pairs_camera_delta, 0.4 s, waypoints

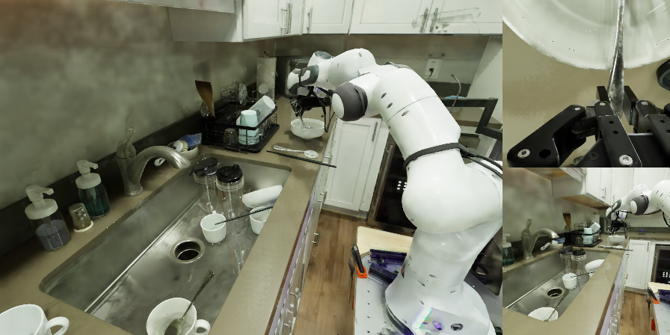R 243 -273 1336, -12 51 85, -97 10 -20, 19. Camera 479, 0 -88 -47

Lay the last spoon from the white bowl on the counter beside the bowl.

position x=+3 y=-44 z=-33 rotation rx=-0.7 ry=+0.1 rz=-0.1 grip=-19
